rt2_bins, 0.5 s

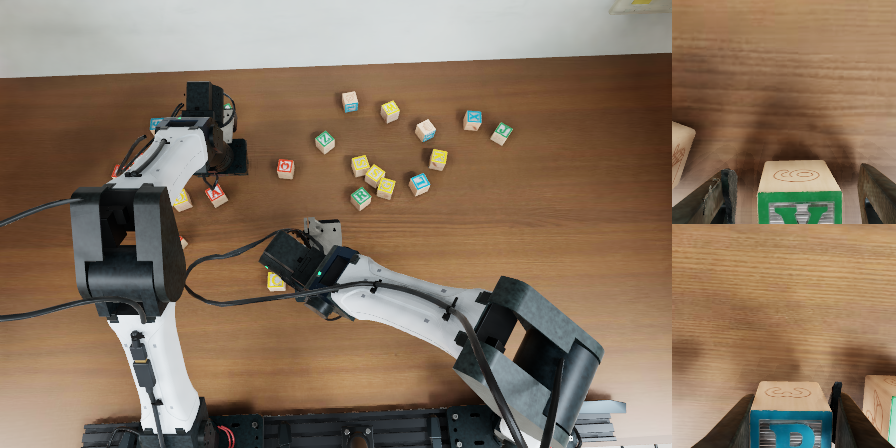R 261 38 38, 33 3 -94, 4 -100 -2, 29. L 508 226 17, 32 0 -95, 2 -100 0, 54. Camera 69 24 793, 36 -1 -93, -4 -100 -1

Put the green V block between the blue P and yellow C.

0 128 127 128 128 128 129 207 128 128 128 128 128 128 207
